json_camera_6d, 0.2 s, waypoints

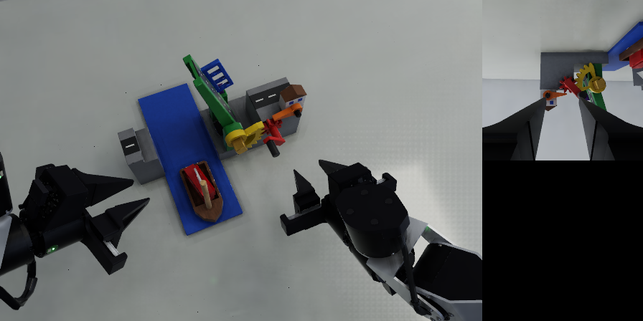R 105 16 568, -33 -52 79, -92 34 -17, 41. L -146 46 509, 61 -25 75, -69 -64 34, 35. Camera 636, 0 -42 -91
{"right": {"position": [0.105, 0.016, 0.568], "rotation": [0.185, 0.782, 0.596, -0.924, 0.345, -0.166], "gripper": 0.041}, "left": {"position": [-0.146, 0.046, 0.509], "rotation": [-0.397, 0.726, 0.561, -0.690, -0.640, 0.340], "gripper": 0.035}}

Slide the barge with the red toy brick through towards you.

{"right": {"position": [0.105, 0.016, 0.568], "rotation": [0.185, 0.782, 0.595, -0.924, 0.344, -0.165], "gripper": 0.042}, "left": {"position": [-0.161, 0.045, 0.508], "rotation": [-0.390, 0.747, 0.538, -0.721, -0.611, 0.327], "gripper": 0.036}}
